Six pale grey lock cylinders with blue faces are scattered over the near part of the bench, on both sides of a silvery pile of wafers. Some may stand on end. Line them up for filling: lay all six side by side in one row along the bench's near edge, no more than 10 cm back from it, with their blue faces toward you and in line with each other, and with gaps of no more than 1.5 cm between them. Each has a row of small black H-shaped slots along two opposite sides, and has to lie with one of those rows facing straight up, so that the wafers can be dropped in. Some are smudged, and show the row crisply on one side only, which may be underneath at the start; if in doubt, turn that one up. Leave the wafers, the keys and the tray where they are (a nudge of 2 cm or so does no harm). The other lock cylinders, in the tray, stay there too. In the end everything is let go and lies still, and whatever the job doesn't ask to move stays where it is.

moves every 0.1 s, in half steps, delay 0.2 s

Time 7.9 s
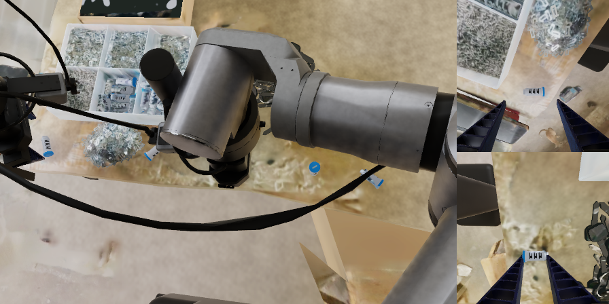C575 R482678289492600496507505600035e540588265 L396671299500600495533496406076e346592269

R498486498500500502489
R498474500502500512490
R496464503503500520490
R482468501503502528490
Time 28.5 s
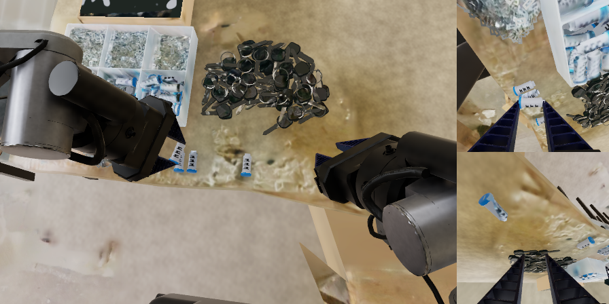C575 R522668290468588535416492446033e554621200 L461670290528596500533491594034e375594285

R604498517511468502500e521478541 L533514492475466472490
R591500513509470505500e516484548 L518518497483480485490
R584498514509474505500 L506520499493492493490
R555496511507484503500 L504516501
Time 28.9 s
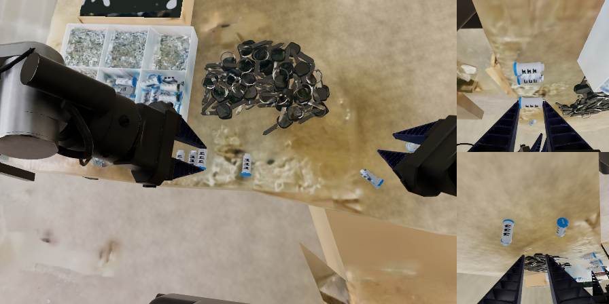C575 R543668292457585531435495425033e559615205 L468672288548588492509504600034e369602280

R525498506503494504500 L500514500
R508500501 L500508500
hold
hold
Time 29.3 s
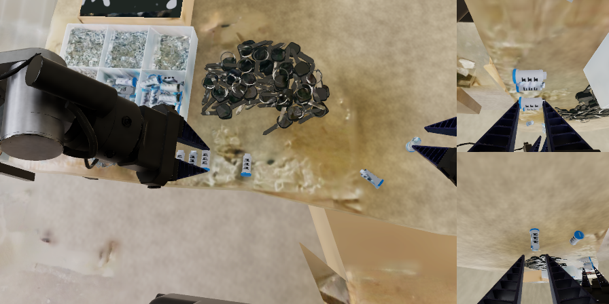C575 R551668293454583530441496420033e561613211 L469675288549587492508505600034e368604279

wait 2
R492510503500504500500 L498508500501500504490
R488522504500510498500 L498516498501498508490
R490530500500506500500 L500514498501498506490
R493530497 L500510500
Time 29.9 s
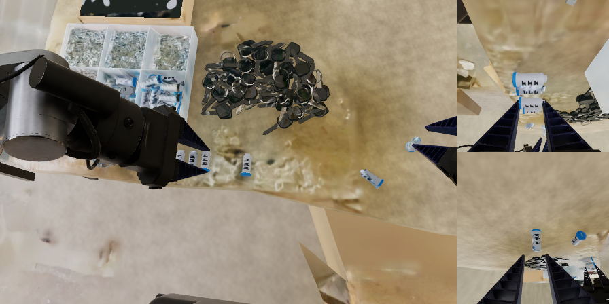C575 R550671293455584532438497422033e560614210 L469677288546588493507504600034e369605279

R498522498 L498506502500500500517
R498512500 L500502500500500500517
R500506500500502500473 L500490500498500500511
R500504500500502500473 L500478500
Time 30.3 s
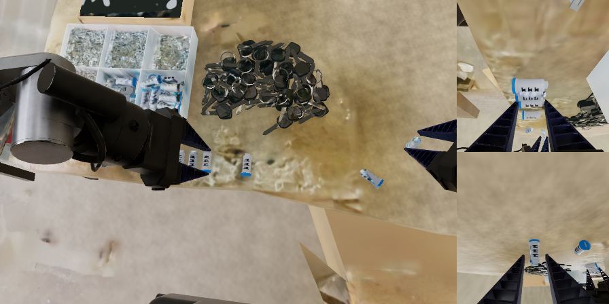C575 R549674293455583532437496422027e559616209 L468678288546589493507505600049e370605279

R500502500500500500486 L501456504
R500500500500500500491 L498442502
R500498500499500496491 L491436506502500502500
R500496500497500494491 L481434507503500504500
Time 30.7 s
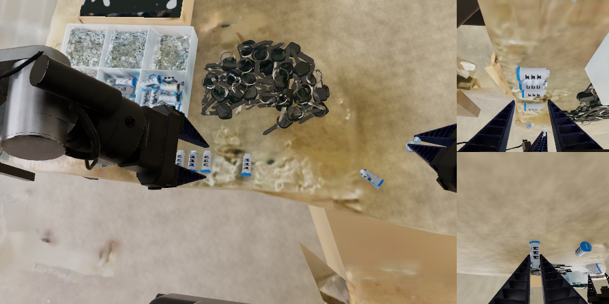C575 R549674293455583532437496422016e559616209 L468670287546589492507506600050e369602280

R500494500490498479490 L449442511502502512500e476468500
R498492500482494465490 L421454513503502520500e467466495
R494490501478488451490 L402474519504500522500
R494492503474486443490 L390488519504500524500
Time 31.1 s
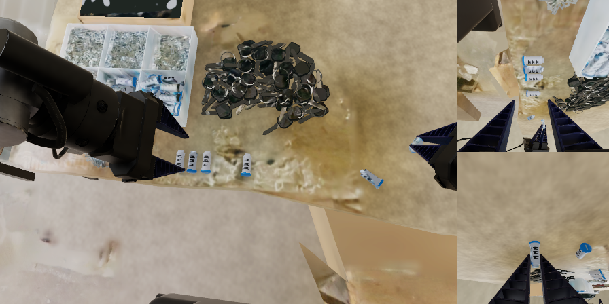C575 R550674293468592525437499422016e561613212 L458660289537592492507506600050e364594281

R490494504470482444490 L386496519503500528500
R490496504468482444490 L388496519503502528500
R493496505471484448490 L399498517502502524500
R491498506472486454490e470476598 L411500513501500520500e470490481
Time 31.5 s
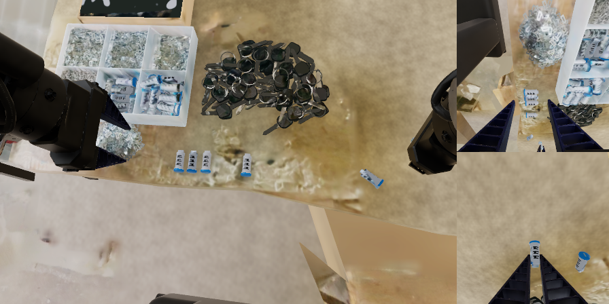C575 R551673292509600501446506416016e561607226 L434658293519598494507505600050e356588278

R494498503475490462490e468474585 L444500507502500512500e479500485
R502496502478492465490 L472498503
R498500502479494469490 L488498502
R501498504481494471490 L496498501
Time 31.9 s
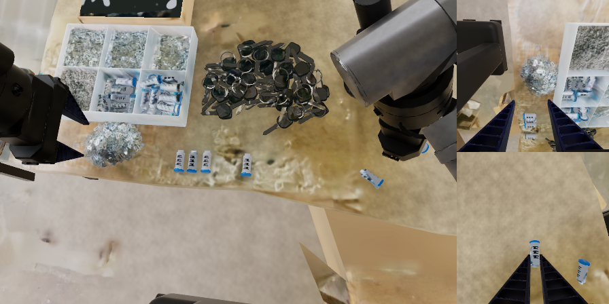C575 R550673292538591485454504411016e554603245 L422658294510599495507505600050e352585275

R502500502479494469490
R502504502478494467490
R502504502478494467490
R504504501478496467490
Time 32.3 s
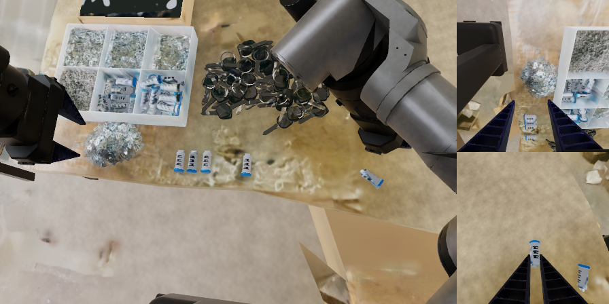C575 R549674293557577474458500409016e544598258 L421658294509599495507505600050e351585275

R505508503483498468490
R506512501485500472490
R504510499491500483490
R504508499497500492490
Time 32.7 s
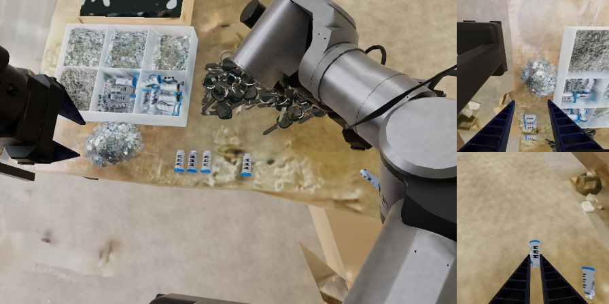C575 R549676293573559465460496409016e530598268 L421658294510599495507504600050e351585275

R502504502499500496514e482488511
R500504500500500498513e486482513
R505490507502500498509
R500488502
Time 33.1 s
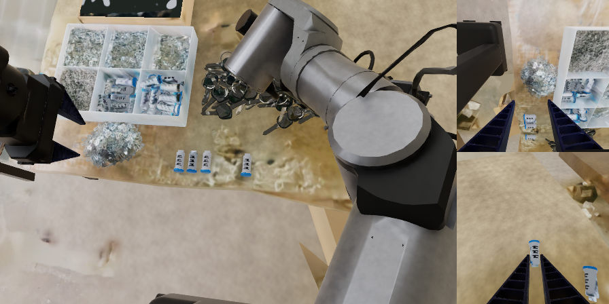C575 R550677292575556464459496409026e524599270 L421658294510599495507504600050e351585275

R500482502499496504522
R498478500497494509522e517458507
R498482502491480522512e542438499
R505484507490464534500
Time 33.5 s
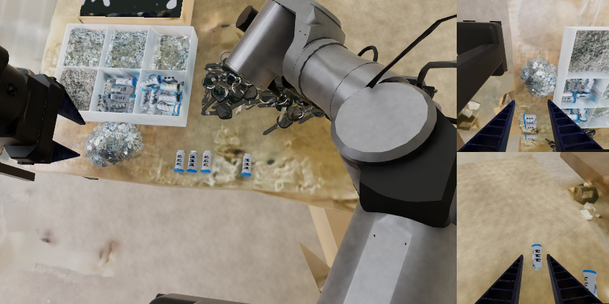C575 R549674292573558464460493408047e528594269 L421658294510599495507504600050e351585275

R500494500487452545500
R494500501488442549500
R496500501491434544500
R496500499493432542500
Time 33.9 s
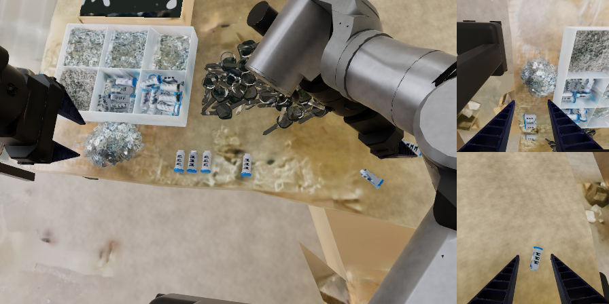C575 R551673293562576481498478403049e542582264 L421658294510599495507504600050e351585275

R493500497496430537500
R496500499501430532500
R495502497504428526500
R495500497510426523500
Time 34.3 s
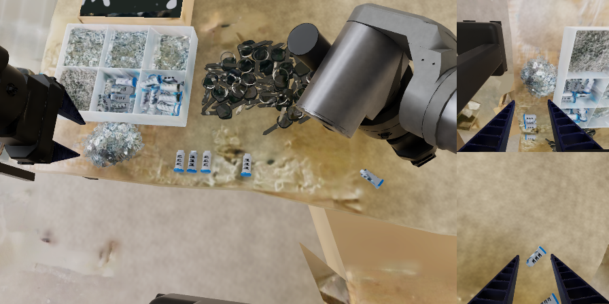C575 R551673294542591507553482417049e558572249 L421658294510599495507504600050e351585275

R497502492511434516500
R499502492512444510500
R497504492507466505500
R499504492502486502500
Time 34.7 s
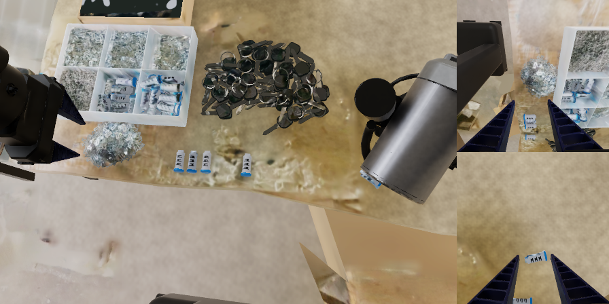C575 R551673294520593532589497455049e566566233 L421658294510599495507504600050e351585275

R497502496502492502500
hold
hold
hold
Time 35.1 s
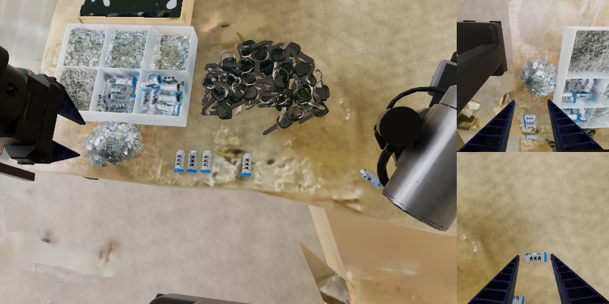C575 R551673294517592535591498459049e567565230 L421658294510599495507504600050e351585275

hold
R497508494
R494516491
R495522493
R495524497
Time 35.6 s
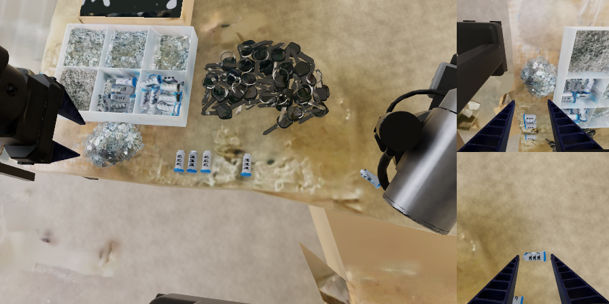C575 R550674293518592535591498460049e567566230 L421658294510599495507504600050e351585275

R500516498
R502508498
R500504502500500500473
R500504502500500500473
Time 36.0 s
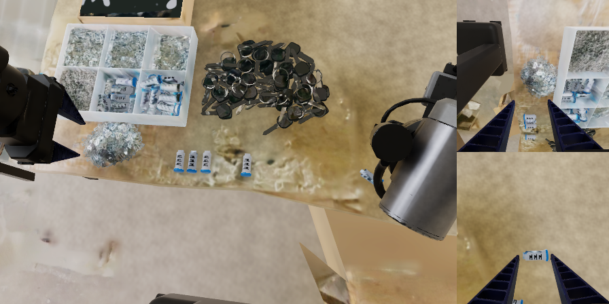C575 R550677292517592534592498460049e567567231 L421658294510599495507504600050e351585275

R500502500500500500485
R500502500500502500489
R500494500500502500489
R500486500498500500489
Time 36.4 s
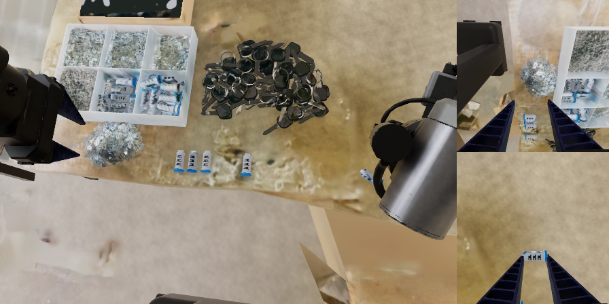C575 R550678293517592535591498460035e567567231 L421658294510599495507504600050e351585275

R500472502
R499462506
R474464504501512504490
R452468502499522506490
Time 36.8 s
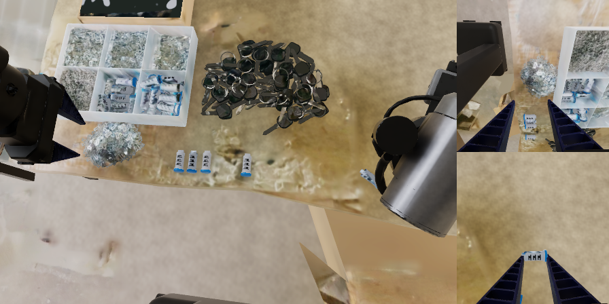C575 R550674292517593533591498460035e567566231 L421658294510599495507504600050e351585275

R413480500496536511490
R386492497492550515490
R372494497492554513490e461546584
R372494499493558509490e452552587
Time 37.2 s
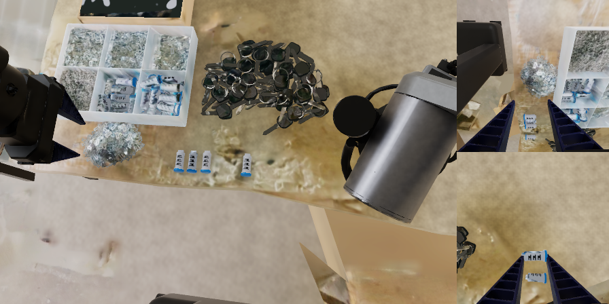C575 R534670290518595524576502435035e563568239 L421658294510599495507504600050e351585275

R368498498493560509490
R372496497493560507490
R374496499495560505490
R374496499494560501490
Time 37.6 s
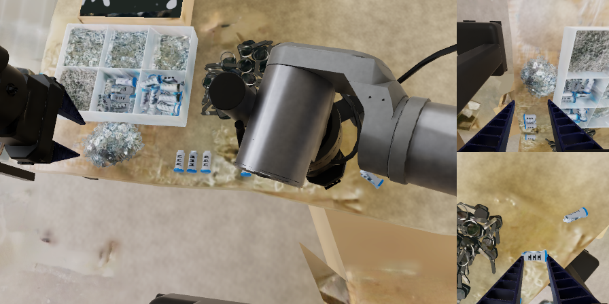C575 R507670288520598508538500408035e550577257 L421658294510599495507504600050e351585275

R389502501494552499490e408546556
R403508502496546499490e416542541
R441518498496530501490
R472518503498512500490
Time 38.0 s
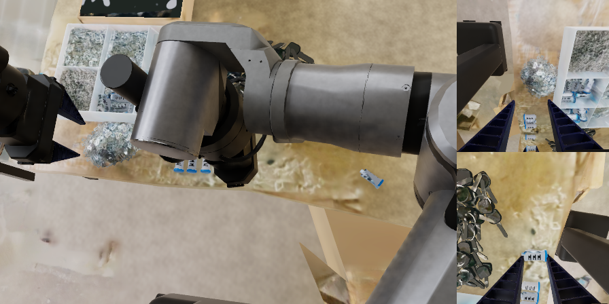C575 R483671286521598495498496400035e534585269 L421658294510599495507504600050e351585275

R490516504500506498490
R496512501
R500506502
hold
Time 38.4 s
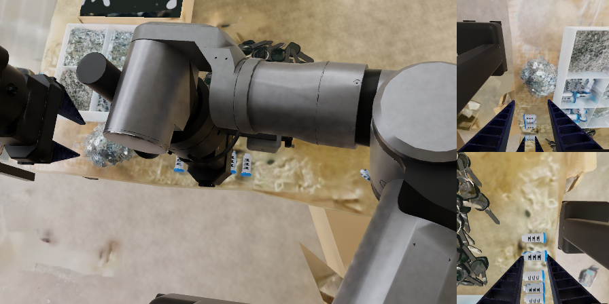C575 R479674287521598494493495400035e528588271 L421658294510599495507504600050e351585275

hold
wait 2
R500508500
R500514500
R500514498
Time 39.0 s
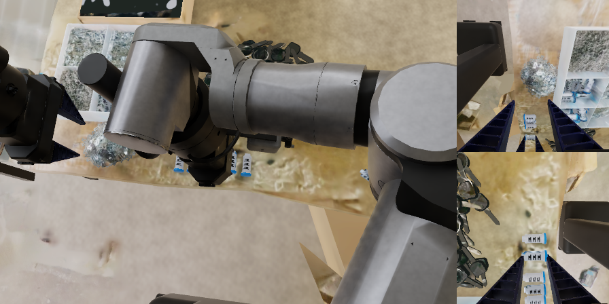C575 R479675287521598494493495400035e528589271 L421658294510599495507504600050e351585275

R500510498
R500506500500500500516
R500502500500502500516
R500494500500500500511
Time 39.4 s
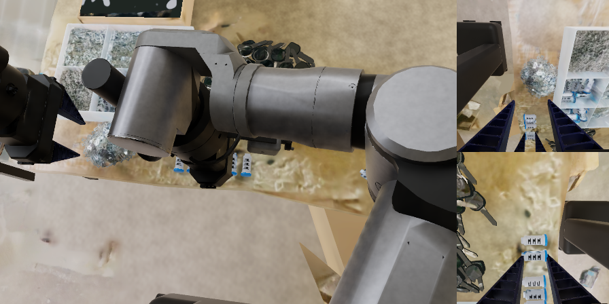C575 R479677287521598494493495400038e528590271 L421658294510599495507504600050e351585275

R500486500
R500472502
R500464502
R520468501495490509500
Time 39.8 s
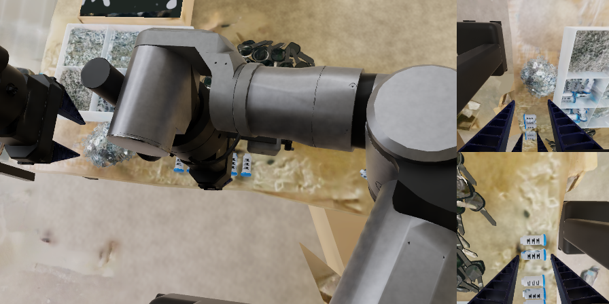C575 R479675286521598493493495400049e529588271 L421658294510599495507504600050e351585275

R540472497490482514500
R568484493483474521500
R581494488479462530500
R594498490479464532500
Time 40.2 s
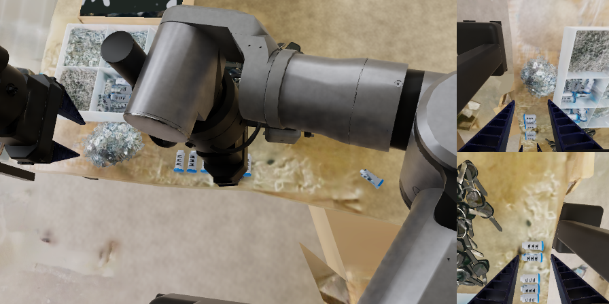C575 R487670285512599488509487401049e538585266 L421658294510599495507504600050e351585275

R590498491481466534500
R590498493486468535500
R590500493486468535500
R590500493488468535500
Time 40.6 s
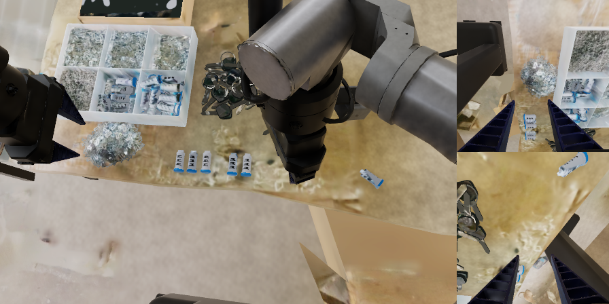C575 R506669283492596474543480412049e552585256 L421658294510599495507504600050e351585275

R588500493490470534500
R586504494492472534500
R580506495492474534500
R556510495494484525500
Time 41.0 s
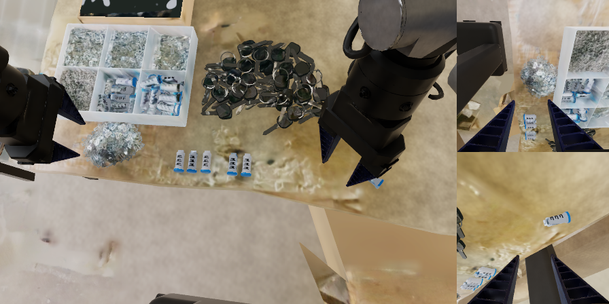C575 R525670281476589462570489429049e555587252 L421658294510599495507504600050e351585275

R536512498498492514500
R516510499499496508500
R504508501
R500504500
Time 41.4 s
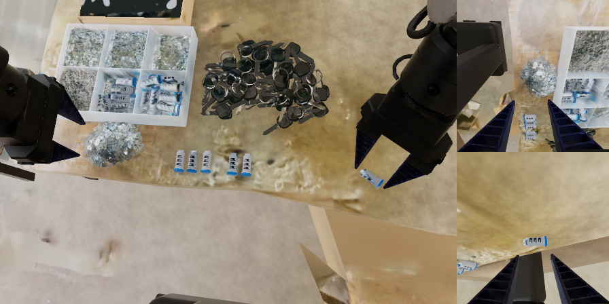C575 R533672280468585458577497437049e552591254 L421658294510599495507504600050e351585275

hold
hold
hold
R500508500
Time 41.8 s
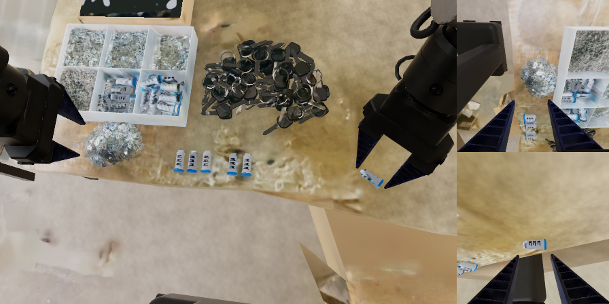C575 R533673280468585458577498437049e551592254 L421658294510599495507504600050e351585275

R500516500500498500500
R500522500
R500522500
R500514500
R500508500
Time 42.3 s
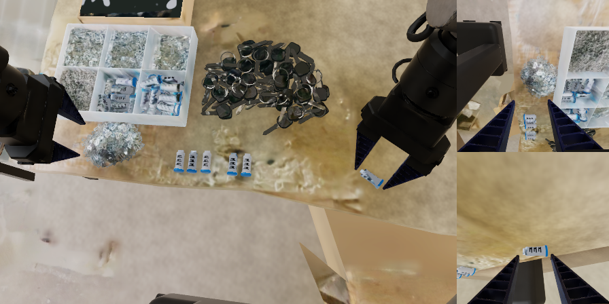C575 R533676280468585457578498437049e550594255 L421658294510599495507504600050e351585275

R500504500500500500473
R502502500500500500473e499488506
R502500500500500500485e499484506
R506500501499500496489
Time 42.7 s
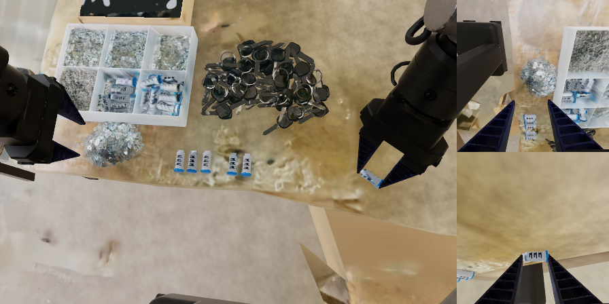C575 R532677280467584457578498437035e549594256 L421658294510599495507504600050e351585275

R504494501502500498489
R502486502502500498489
R498476500507500493490
R496468503512500490490
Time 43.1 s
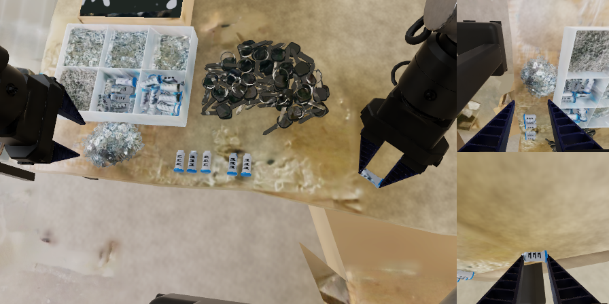C575 R534676279469585457578497437035e551591254 L421658294510599495507504600050e351585275

R486470502516498487490
R474478504518498485490
R462482504518498485490
R456484505517502483490
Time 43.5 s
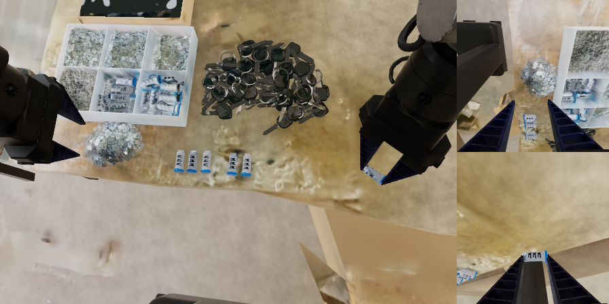C575 R532671281479592467576495436035e558584249 L421658294510599495507504600050e351585275

R434490507521504480490
R418496508523506478490
R402500506525506478490
R393506506526508475490
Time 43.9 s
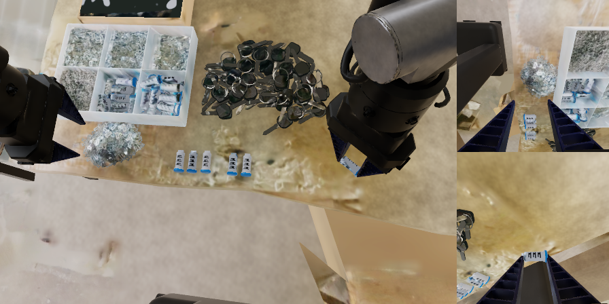C575 R518670285496599487570494429035e557579250 L421658294510599495507504600050e351585275

R407516501526504475490
R427522498524502476490
R460528491517500481490
R484530489512496486490
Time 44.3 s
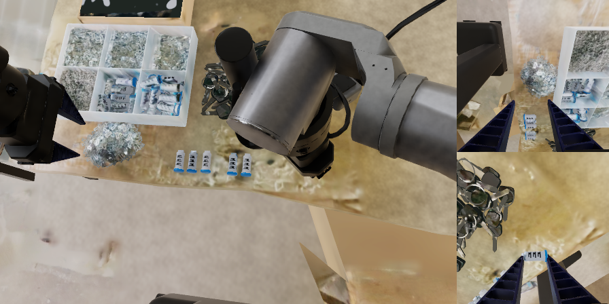C575 R502672288513599506564497423035e552580257 L421658294510599495507504600050e351585275

R502526488504500489490
R501520484
R504512489498500498516
R504510489498500498516
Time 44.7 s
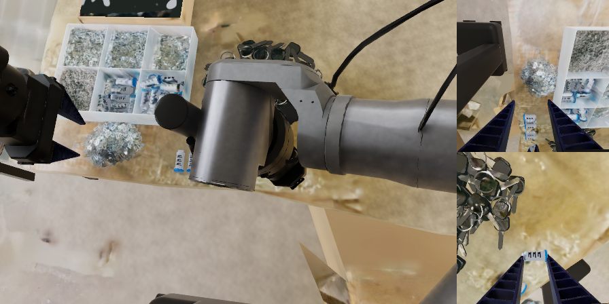C575 R500676288519597513565498424035e546583261 L421658294510599495507504600050e351585275

R504504489494500501511
R502498488492500503500
R503490493483502517500
R503488491471502531500
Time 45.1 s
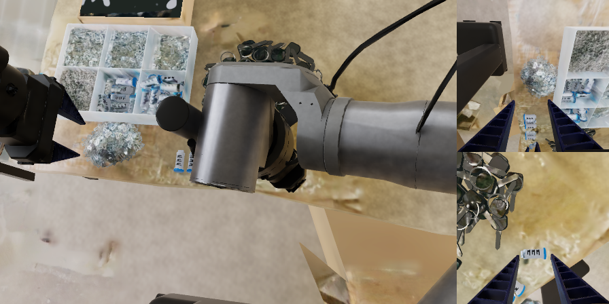C575 R500677287518598512565497424049e548583260 L421658294510599495507504600050e351585275

R508490501462506541500
R506496499456506550500
R507500505461510545500
R509502505464510537500
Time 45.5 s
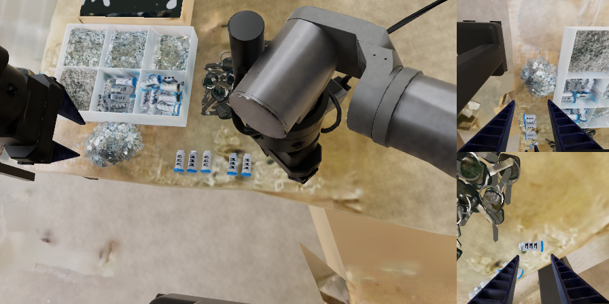C575 R499674286487598484568497426049e551584257 L421658294510599495507504600050e351585275

R502502502476506524500
R505502503490506512500
R498500498495502505500
hold
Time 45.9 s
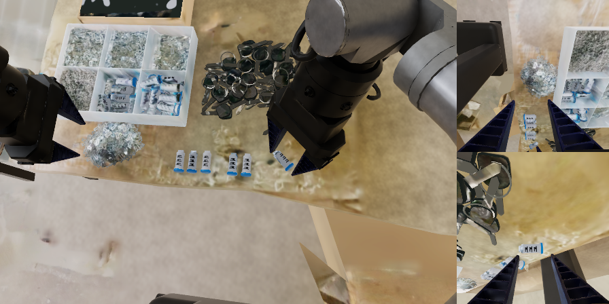C575 R500674287468590469565497424049e550589257 L421658294510599495507504600050e351585275

R497498496
hold
hold
hold
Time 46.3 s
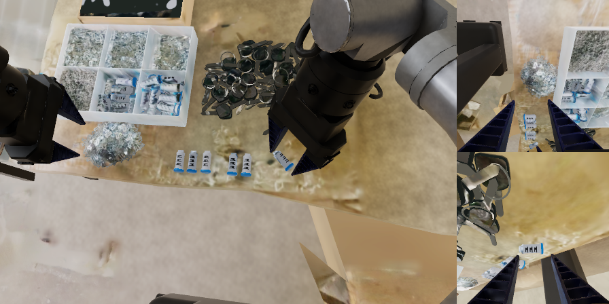C575 R500674287467589468565497424049e549590257 L421658294510599495507504600050e351585275

hold
hold
hold
R497510507
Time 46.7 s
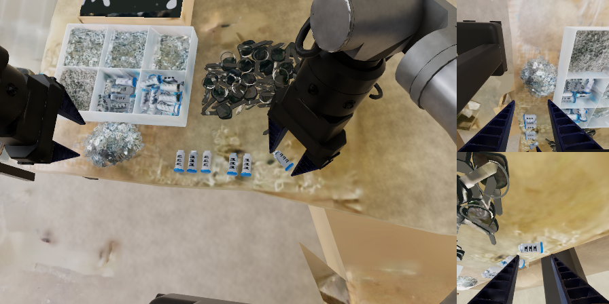C575 R500674286468589468565496424049e549590257 L421658294510599495507504600050e351585275

R496518513
R497518509
R500514502
R500510498500500500473
R500506498500500500473
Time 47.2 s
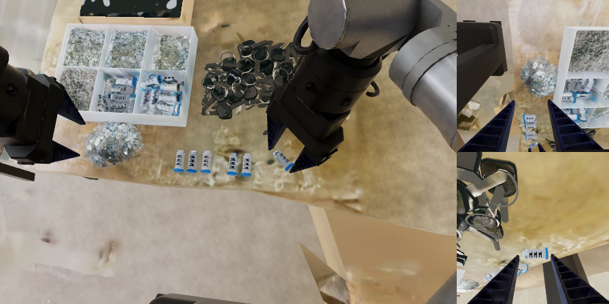C575 R499677288467589468565497424049e548591258 L421658294510599495507504600050e351585275

R500502498500500500485
R500502498500500500489
R502494498500500498489
R502486498500500498489
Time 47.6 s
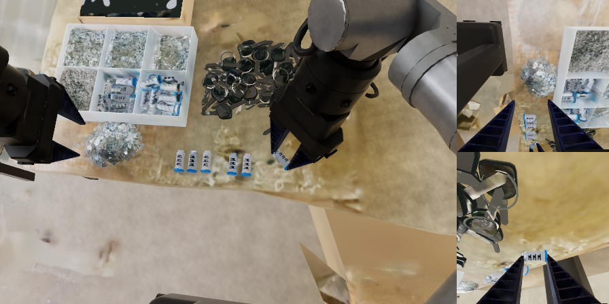C575 R499678288467589469565497424035e548591258 L421658294510599495507504600050e351585275

R500474500503498491490
R498466502506498485490
R488466502508504476490
R480472499507512468490
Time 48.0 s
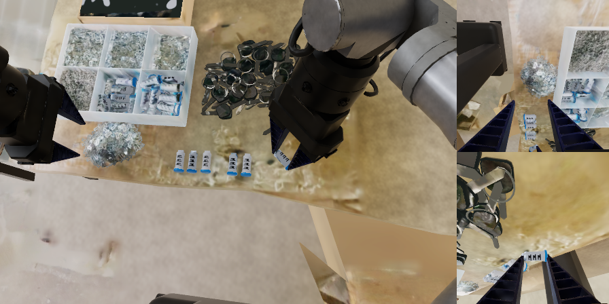C575 R499673288473592470564494424035e548588259 L421658294510599495507504600050e351585275

R459482497506522464490
R447492497507532460490
R440496496509536460490
R439496496512538462490
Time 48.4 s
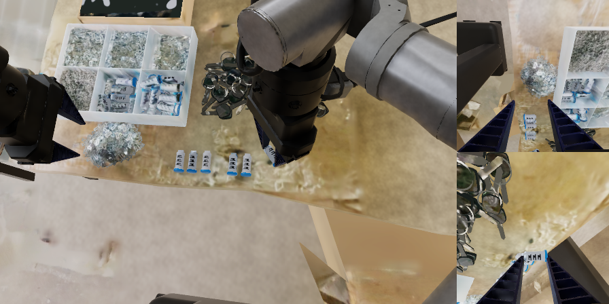C575 R493670288495597477544482412035e543582264 L421658294510599495507504600050e351585275

R440498496514538461490e422500544
R443500497516538461490e412506541
R447506497519532466490
R458510501521528466490
